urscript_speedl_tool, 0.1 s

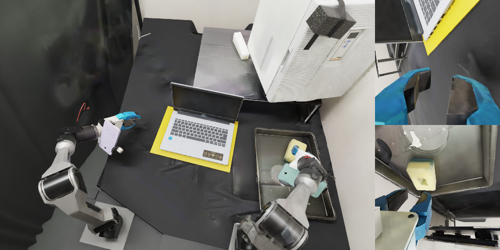R 493 861 405, 31 78 55, -88 1 48, 35. L -234 879 580, 65 54 54, -41 84 -35, 28. Camera 969, 1 85 53, 100 -1 0

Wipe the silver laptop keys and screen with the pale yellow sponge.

speedl(in_tool([-0.001, 0.002, -0.003, 0.04, -0.04, -0.01]), a=5) # right
rq_move(190) # right
speedl(in_tool([0.000, 0.000, 0.000, 0.00, 0.00, 0.00]), a=5) # left
rq_move(202) # left
